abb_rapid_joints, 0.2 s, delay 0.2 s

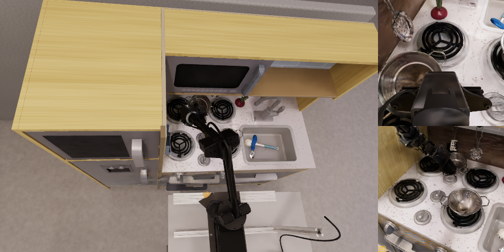R joints 21 45 -4 -51 57 124, 414 41 112, 27 -62 -74, -94 -34 -5, 8. Camera -1 250 1005, 37 -14 -92, -5 -99 13
MoveAbsJ [21.0,44.6,-3.6,-51.3,56.8,124.1], vmax, fine, tool0;
g_MoveTo 8.2;

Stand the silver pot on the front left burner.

MoveAbsJ [19.8,42.3,-6.8,-41.8,63.7,108.6], vmax, fine, tool0;
g_MoveTo 0.0;
